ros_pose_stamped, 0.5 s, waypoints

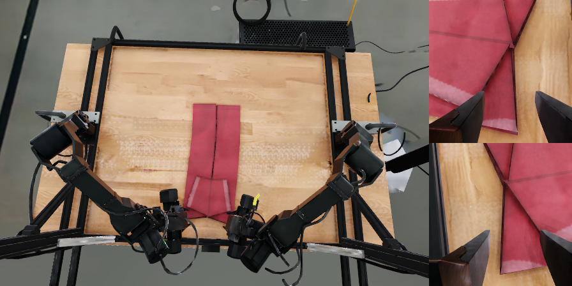R -291 -54 35, 16 63 -76, 97 -24 1, 39. L -285 83 42, 11 -63 -77, -99 -14 -3, 39. Camera -253 -2 913, 25 0 -97, 4 -100 1
right_pose: {position: {x: -0.2908, y: -0.0541, z: 0.0351}, orientation: {x: -0.737, y: -0.579, z: -0.278, w: 0.212}}
right_gripper: {position: 0.0390}
left_pose: {position: {x: -0.2850, y: 0.0825, z: 0.0420}, orientation: {x: 0.705, y: -0.623, z: 0.266, w: 0.212}}
left_gripper: {position: 0.0392}

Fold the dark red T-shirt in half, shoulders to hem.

right_pose: {position: {x: -0.2919, y: -0.0419, z: 0.0270}, orientation: {x: -0.739, y: -0.575, z: -0.279, w: 0.211}}
right_gripper: {position: 0.0402}
left_pose: {position: {x: -0.2845, y: 0.0752, z: 0.0334}, orientation: {x: 0.698, y: -0.630, z: 0.266, w: 0.213}}
left_gripper: {position: 0.0397}
